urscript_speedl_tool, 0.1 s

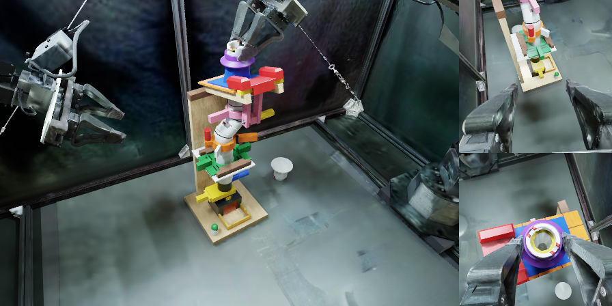R 17 230 511, -64 72 -26, -27 11 96, 43. L -188 331 434, 83 52 23, 26 0 -96, 57. Camera 633, 1 67 74, 100 -1 0

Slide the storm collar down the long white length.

speedl(in_tool([0.003, 0.005, 0.001, 0.00, 0.00, 0.00]), a=5) # right
rq_move(56) # right
speedl(in_tool([0.000, 0.000, 0.000, 0.00, 0.00, 0.00]), a=5) # left
rq_move(41) # left
